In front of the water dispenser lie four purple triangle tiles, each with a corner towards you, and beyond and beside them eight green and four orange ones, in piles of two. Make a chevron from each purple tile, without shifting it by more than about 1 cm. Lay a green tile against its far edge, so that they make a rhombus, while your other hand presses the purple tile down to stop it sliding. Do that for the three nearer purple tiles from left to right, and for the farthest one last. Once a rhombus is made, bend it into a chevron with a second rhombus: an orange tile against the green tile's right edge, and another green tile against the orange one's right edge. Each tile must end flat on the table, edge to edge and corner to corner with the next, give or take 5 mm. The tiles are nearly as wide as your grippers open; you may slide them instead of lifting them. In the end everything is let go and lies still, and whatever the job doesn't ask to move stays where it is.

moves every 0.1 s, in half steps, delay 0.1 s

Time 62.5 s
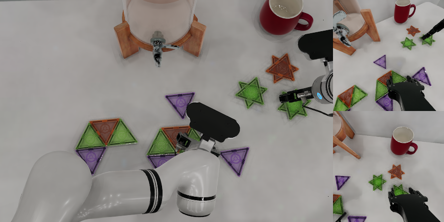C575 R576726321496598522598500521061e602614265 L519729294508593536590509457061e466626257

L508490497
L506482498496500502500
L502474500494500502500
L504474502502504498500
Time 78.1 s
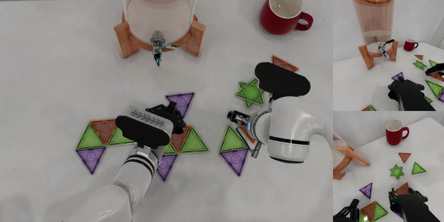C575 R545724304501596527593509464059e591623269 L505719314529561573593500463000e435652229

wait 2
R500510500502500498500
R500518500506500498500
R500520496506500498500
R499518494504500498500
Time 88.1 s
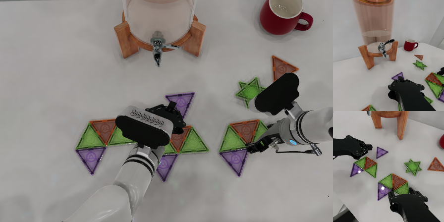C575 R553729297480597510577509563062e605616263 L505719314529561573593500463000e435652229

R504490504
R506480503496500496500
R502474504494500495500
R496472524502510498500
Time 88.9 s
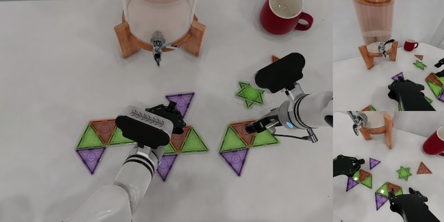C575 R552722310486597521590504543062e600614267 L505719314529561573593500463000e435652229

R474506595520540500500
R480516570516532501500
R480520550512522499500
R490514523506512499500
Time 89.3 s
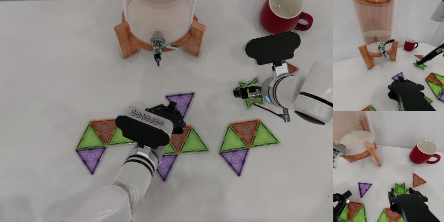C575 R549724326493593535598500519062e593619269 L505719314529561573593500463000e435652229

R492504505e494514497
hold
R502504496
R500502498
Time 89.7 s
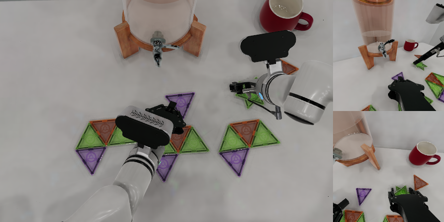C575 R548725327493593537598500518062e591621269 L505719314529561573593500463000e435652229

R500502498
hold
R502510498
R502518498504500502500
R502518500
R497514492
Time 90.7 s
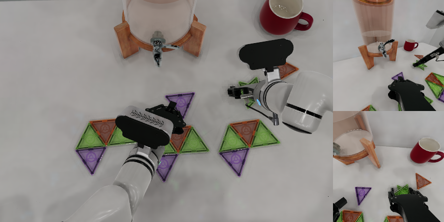C575 R547729325493593537598500518062e591624268 L505719314529561573593500463000e435652229

R501498490496500498500
hold
hold
hold
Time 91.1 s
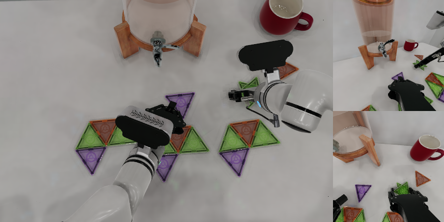C575 R548728324494593535598500518062e591624268 L505719314529561573593500463000e436652229

hold
R500500500500500500491 L504498502
R500500500500500500491 L508496503
R500500500500500500494 L514500505
R500500500500500500495 L517504507e514492521
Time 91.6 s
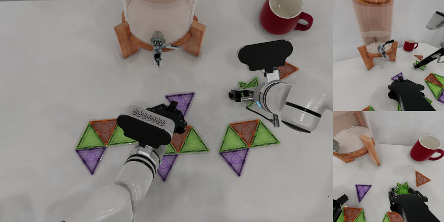C575 R548728324494593535598500518059e591623268 L506719315529562573593500463000e437652230

R500484500500500500495 L517510507e514492521
R500466500500500500505 L517512507
R480464506500494502500 L512518503
R463474509500488502500 L514518501
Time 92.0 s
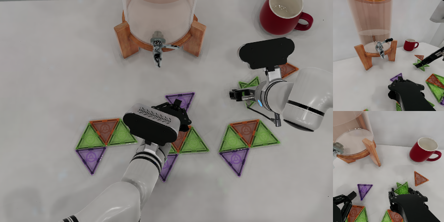C575 R547724324493594535598500520059e590621270 L508722316529561573593500463000e440652232

R429480510498478504500 L508514501
R407482512499472506500 L506510501e505494514
R387488513499470508500 L510516505504500500500e515498509
R381496514497468508500 L513524511508502501500
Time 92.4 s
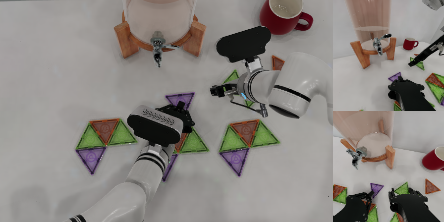C575 R530721326484594531592503538059e583620273 L509725317529561574593500464000e442652233

R383504512497470508500 L512524499502502500500
R391510511497474508500 L505518490496502500500
R414516505497478506500 L497512492
R436518501497486506500 L498508494496500502500e497490516
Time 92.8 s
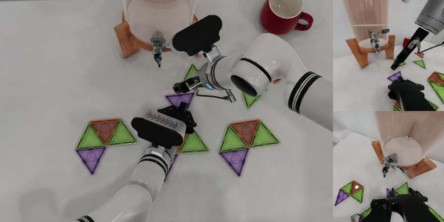C575 R509722329474593525582508557059e569622274 L511728316530560574593500463000e445652233

R468512499498494502500 L498508494e497490516
R488506497 L496506496
L496506496
L498506496
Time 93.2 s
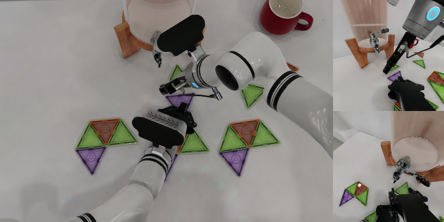C575 R505723329472593523580509559059e562624273 L511728316529561574593501462000e445651234

L498506496
L498506496
L498506496
L498506496
L498506496
L498506496
L498506496
L498506496
L498506496
R500510500 L498506496
R500516498 L498506496
R498518494 L498506496
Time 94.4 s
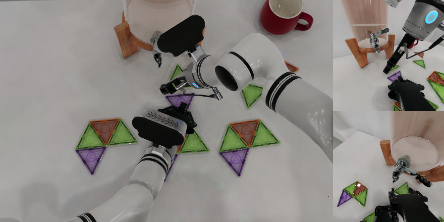C575 R506725329473593524580508560059e561625273 L511728316529561574593501463000e445651235

R498516494 L498506496
R500512496 L498506496
R498510496 L498506496
R498512494 L498506496e499494510
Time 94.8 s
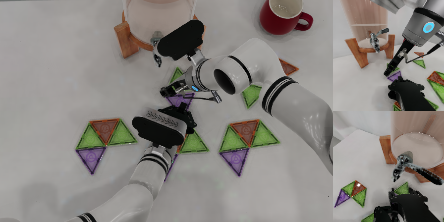C575 R506728328473593524580508560059e560627272 L511728316529561574593501463000e445651235

R499508492 L498506496e499494510
R501504490 L496506498
R502500496 L496506496
L498506496
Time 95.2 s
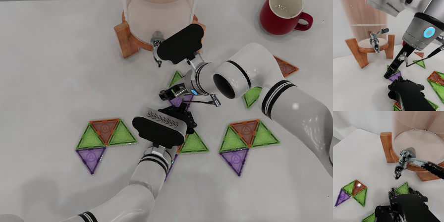C575 R505729327472593523580509559059e561627272 L511728316529561574593501462000e445651236

L496506496
L496506496
L498506496
L498506496
L496506496
L496506496
L498506496
L496506496
L496506496
L498506496
L498506496
L496506496
L496506496
R500500500500500500514 L498506496
L500506496
L500506496
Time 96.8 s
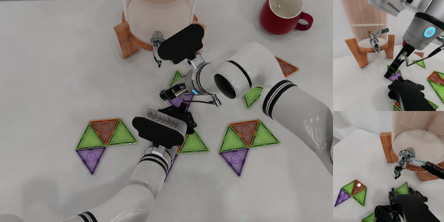C575 R506729327472593524580509559061e561627272 L511728316529561574593501462000e445650236

L500506496
R502496502 L500506496
R504492504 L500506496
R504482506498500498500 L500500500502500498500
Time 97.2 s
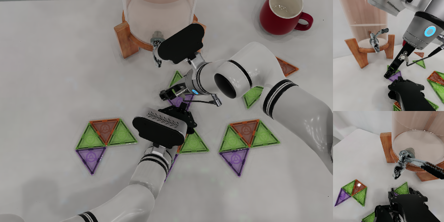C575 R506728327472593523580509560062e561626272 L511728316529561574593501462000e445651236

R504474504496500496500 L502492506504500498500
R517474509498504496500 L500482498
R535482513500510498500 L499472492
R566488519502518496500 L496476494
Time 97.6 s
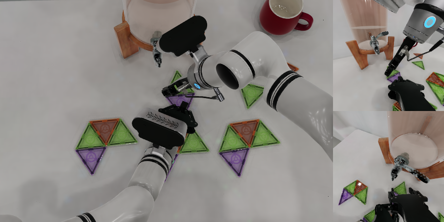C575 R509724328474594522582509556062e565624274 L512725316530560574593500462000e443650236

R588490523502522496500 L492482499
R607490527501526494500 L492478501
R619492530501530494500 L492470499
R625496532503532494500 L488464499
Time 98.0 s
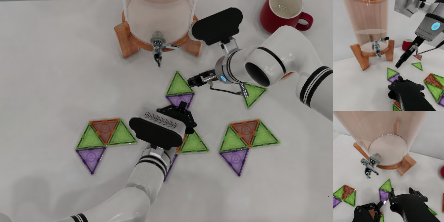C575 R528722333482595526592507540062e576621274 L510721315530560574593500463000e439649237

R631500531503534494500 L486462499498500500500
R627506530501532494500 L480464498
R623510530501532494500 L476464498
R607514527502530496500 L470478497
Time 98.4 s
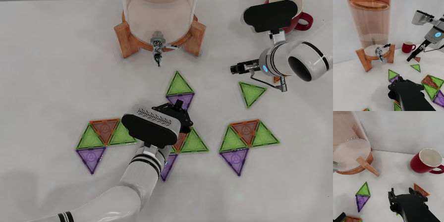C575 R554723339493595531599502517062e585620272 L507714314530561573593500462000e434646238

R594516522502528496500 L467490493500500502500
R570518516502520498500 L471500492
R547518510500514498500 L480504496
R520512504500508500500 L490504497
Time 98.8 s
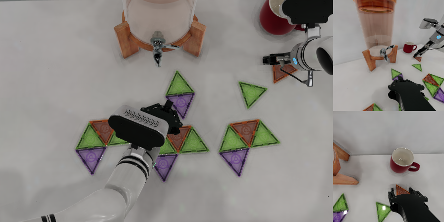C575 R570726342500595532600500502062e586622271 L502713312530561573593501462000e429645238

R502504502
R496500500
hold
hold
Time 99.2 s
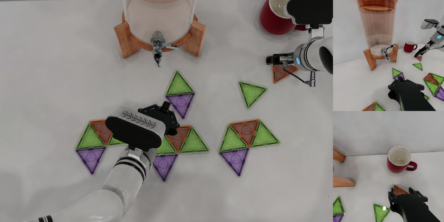C575 R570727342500595532600500501062e586623271 L501713312530561573593501462000e429645237

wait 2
R500510502
R502518502504500500500
R496516498
R501512492
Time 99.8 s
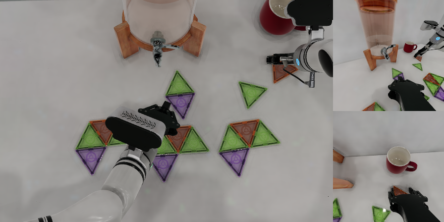C575 R571729343500594534600500500062e586624270 L501713312530561574593501462000e429645237

R505510492
R505506494
R503502492496500500500
R501500488494500501500
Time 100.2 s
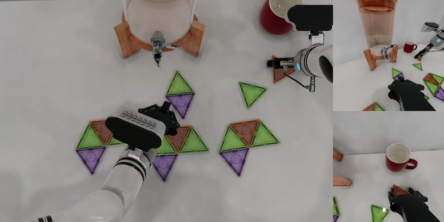C575 R572730341500594533600500501062e587625270 L501713312530561574593501462000e429645237

R499500488
R496498494
R500500498
hold
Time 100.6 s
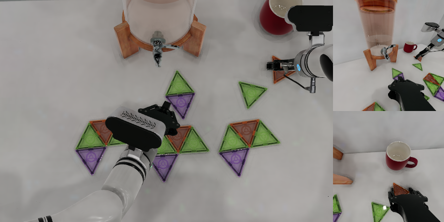C575 R571730340499595532600501500062e587624270 L501713312530561574593501462000e429645237

hold
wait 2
R500500498498500500491
R500500500500500500491
R496500502500500500494
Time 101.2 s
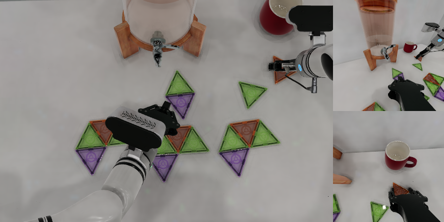C575 R572730340500595531600500500059e587624270 L501713312530561574593501462000e429645237

R496500502500500500495
R498482500500502500495
R498466500500500500505
R486464503502490500500
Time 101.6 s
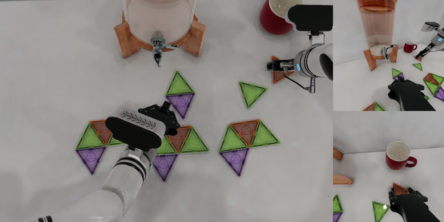C575 R571727339499595531600501500059e588623270 L501713312530561574593501462000e429645237

R472470504502486500500
R438474499502476500500
R418474501504470500500
R394480499504464502500
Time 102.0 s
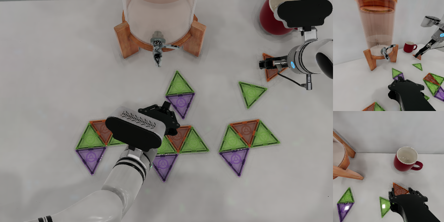C575 R560722339494595532599501515059e588620271 L501713312530561574593501462000e429645237

R385486498504460500500
R377494494504458502500
R377498494504460502500
R387506495502466502500
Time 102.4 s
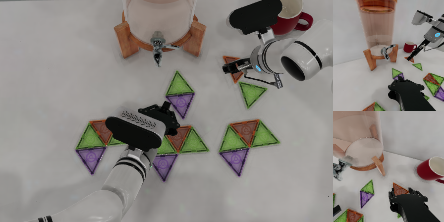C575 R537720338485594531590500543059e579620273 L501713312530561574593501462000e429645237

R391510495502468502500
R417512495502476502500
R437514495502482502500
R470508499500492502500
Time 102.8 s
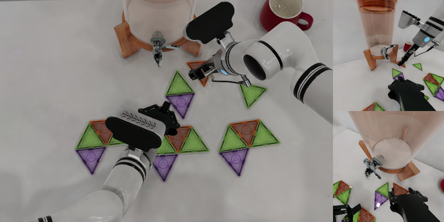C575 R520723337479593529580499560059e569623274 L501713312530561574593501462000e429645237

R488502499
hold
hold
hold
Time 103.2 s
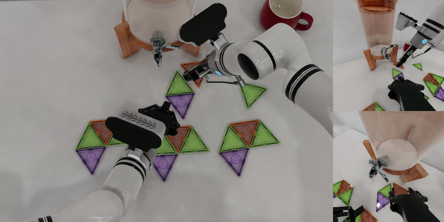C575 R519723337478593529580500561059e567624274 L501713312530561574593501462000e429645237

hold
R498508500504500502500
R498516500
R502520498504500502500
R502518500
R502514498502500502500
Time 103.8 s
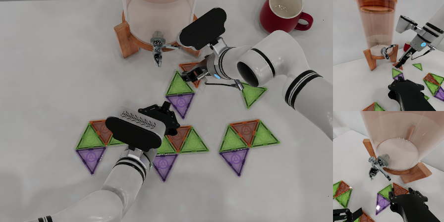C575 R518726337476592532580500560059e567625273 L501713312530561574593501462000e429645237

R500512500
R500514498
R496510494
R494506495
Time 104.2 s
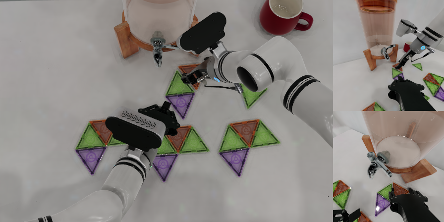C575 R517728337476591532580500560059e567627272 L501713312530561574593501462000e429645237

hold
hold
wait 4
R500500500500500500514
hold
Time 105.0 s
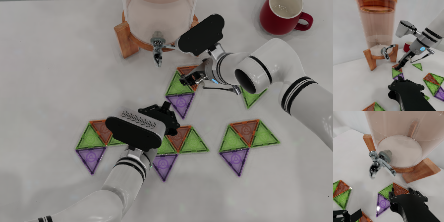C575 R517728337476591532580500560059e566627272 L501713312530561574593501462000e429645237

hold
hold
R500496500
R500490500498500498500
